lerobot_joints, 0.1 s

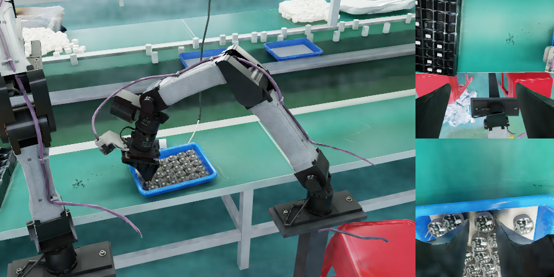R joints 55 128 98 -43 -10 -33, 258 79 22, 1 34 -94, 100 -2 1, 34. L joints 10 85 110 -87 4 10, 271 353 317, 47 1 -88, -1 -100 -2, 87. Camera -758 199 808, 80 -23 -55, -29 -96 -1
{"right_j1.pos": 54.9, "right_j2.pos": 128.1, "right_j3.pos": 98.2, "right_j4.pos": -43.4, "right_j5.pos": -10.5, "right_j6.pos": -32.7, "right_grip.pos": 39, "left_j1.pos": 10.4, "left_j2.pos": 84.5, "left_j3.pos": 110.1, "left_j4.pos": -87.4, "left_j5.pos": 4.4, "left_j6.pos": 10.4, "left_grip.pos": 100}

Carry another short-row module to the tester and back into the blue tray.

{"right_j1.pos": 54.7, "right_j2.pos": 119.7, "right_j3.pos": 98.2, "right_j4.pos": -45.2, "right_j5.pos": -10.6, "right_j6.pos": -31.9, "right_grip.pos": 39, "left_j1.pos": 10.4, "left_j2.pos": 84.5, "left_j3.pos": 110.1, "left_j4.pos": -87.4, "left_j5.pos": 4.4, "left_j6.pos": 10.4, "left_grip.pos": 100}
